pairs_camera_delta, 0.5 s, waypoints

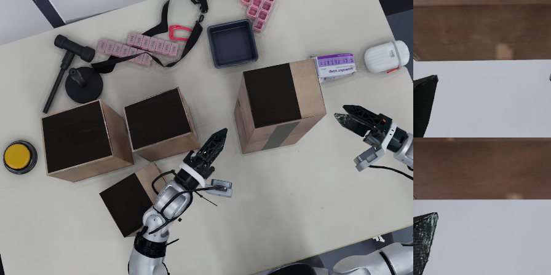R 282 -51 1255, -88 -47 8, 0 -15 -99, 82. L 33 -2 1248, 63 -77 11, 0 15 99, 82. Camera 1547, 0 -15 -99

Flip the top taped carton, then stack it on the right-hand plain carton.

R: position x=-30 y=-20 z=+3 rotation rx=-0.2 ry=+0.3 rz=+0.0 | L: position x=+20 y=-30 z=+3 rotation rx=-0.3 ry=+0.1 rz=-0.5
